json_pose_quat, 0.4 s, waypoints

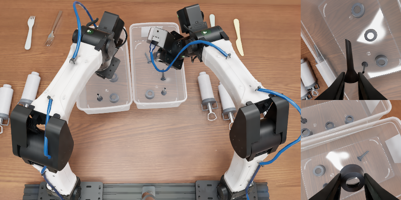R 425 -31 154, 24 51 -82, 96 -27 11, 32. L 377 165 150, 21 19 -96, -38 -89 -26, 19. Camera 22 35 892, 32 -4 -95, -1 -100 4
{"right": {"position": [0.425, -0.031, 0.154], "rotation": [0.135, -0.753, -0.588, -0.264], "gripper": 0.032}, "left": {"position": [0.377, 0.165, 0.150], "rotation": [0.115, -0.968, 0.207, -0.084], "gripper": 0.019}}

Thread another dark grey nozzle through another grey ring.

{"right": {"position": [0.380, -0.022, 0.213], "rotation": [0.249, -0.748, -0.476, -0.391], "gripper": 0.025}, "left": {"position": [0.360, 0.155, 0.235], "rotation": [0.167, -0.898, 0.378, -0.151], "gripper": 0.011}}
